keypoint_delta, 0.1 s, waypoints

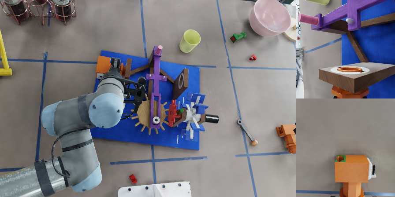R 782 752 187, 3 95 -32, 100 0 10, 58. L 34 732 365, 8 71 70, -6 71 -70, 39. Camera 850, 19 92 34, 98 -20 0

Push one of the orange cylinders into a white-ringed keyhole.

R501536485496499499505499500 L512500500498474526493529472
